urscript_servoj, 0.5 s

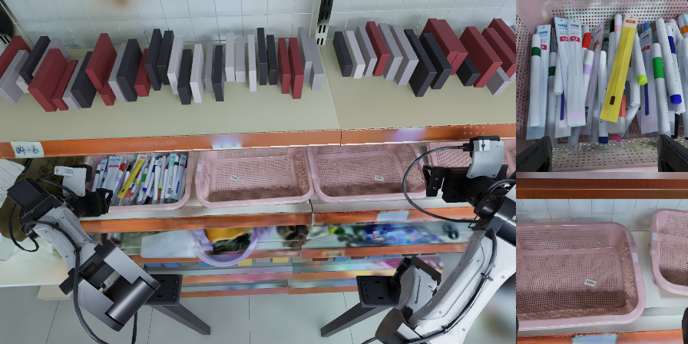R joints -41 39 66 -66 -34 -26, 192 -393 313, 85 -1 -52, 1 -100 3, 98. L joints 53 55 39 -41 37 41, 220 476 143, 74 -3 -68, 0 -100 4, 65. Camera -178 20 867, 55 1 -84, 1 -100 -1
servoj([-0.7132, 0.6810, 1.1569, -1.1534, -0.5864, -0.4595]) # right
rq_move(0) # right
servoj([0.9295, 0.9683, 0.6770, -0.7219, 0.6496, 0.7172]) # left
rq_move(87) # left

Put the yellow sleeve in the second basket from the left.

servoj([0.9438, 1.0162, 0.7258, -0.7117, 0.7042, 0.7704]) # left
rq_move(88) # left
